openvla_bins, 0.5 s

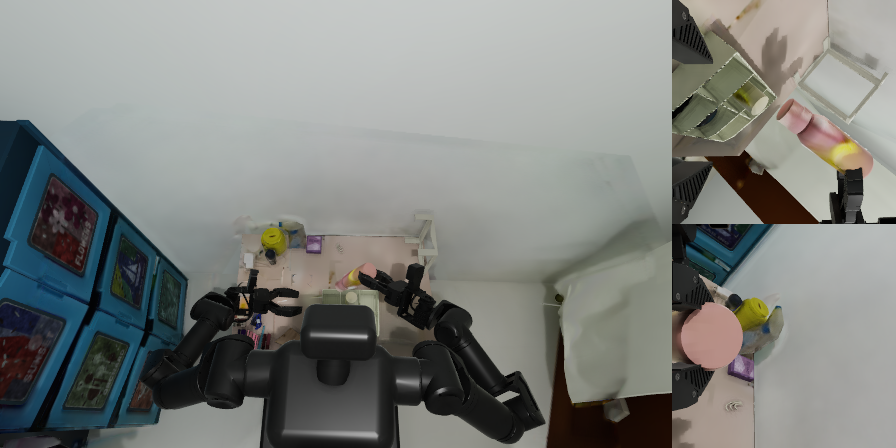R 102 169 1258, -65 -34 68, 74 -9 67, 43. L -127 287 1347, 96 10 28, 22 40 -89, 89. Camera 1464, 2 -47 -88

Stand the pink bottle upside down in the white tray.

143 146 128 137 186 87 0 122 159 134 161 109 193 211
